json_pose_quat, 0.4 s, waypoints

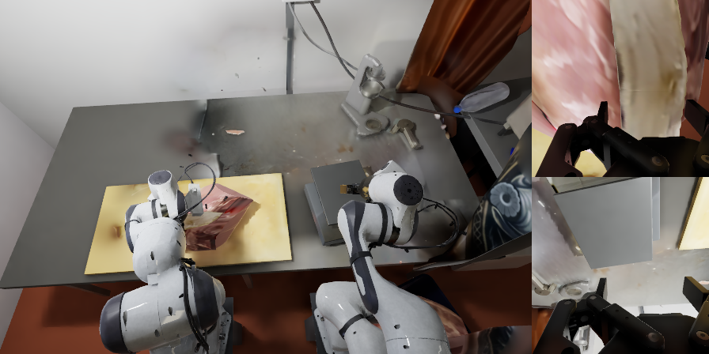R 354 -318 396, 48 1 -87, 2 100 2, 88. L 340 355 172, -9 7 -99, -97 -24 7, 88. Camera -90 0 1253, 51 0 -86, -5 -100 -3
{"right": {"position": [0.354, -0.318, 0.396], "rotation": [0.250, 0.014, 0.968, 0.007], "gripper": 0.088}, "left": {"position": [0.340, 0.355, 0.172], "rotation": [0.002, 0.786, -0.616, -0.056], "gripper": 0.088}}

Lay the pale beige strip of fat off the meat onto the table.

{"left": {"rotation": [0.004, 0.783, -0.619, -0.057], "gripper": 0.035}}
